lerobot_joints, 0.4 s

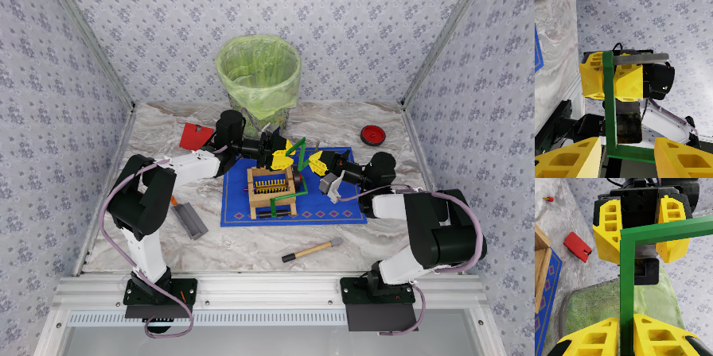R joints 5 90 26 65 -61 -75, 324 -129 201, 40 92 0, 22 -10 97, 8. L joints -30 110 68 30 70 -88, 322 -61 224, -17 -98 -8, 16 -11 98, 33. Camera -112 -2 853, 50 0 -87, 0 -100 -1
{"right_j1.pos": 4.8, "right_j2.pos": 90.4, "right_j3.pos": 26.1, "right_j4.pos": 65.5, "right_j5.pos": -61.2, "right_j6.pos": -75.0, "right_grip.pos": 8, "left_j1.pos": -30.1, "left_j2.pos": 110.1, "left_j3.pos": 67.8, "left_j4.pos": 29.8, "left_j5.pos": 69.6, "left_j6.pos": -88.1, "left_grip.pos": 35}

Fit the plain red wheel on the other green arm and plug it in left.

{"right_j1.pos": 5.3, "right_j2.pos": 90.0, "right_j3.pos": 27.9, "right_j4.pos": 65.4, "right_j5.pos": -57.5, "right_j6.pos": -75.7, "right_grip.pos": 0, "left_j1.pos": -30.1, "left_j2.pos": 110.1, "left_j3.pos": 67.8, "left_j4.pos": 29.8, "left_j5.pos": 69.6, "left_j6.pos": -88.1, "left_grip.pos": 34}
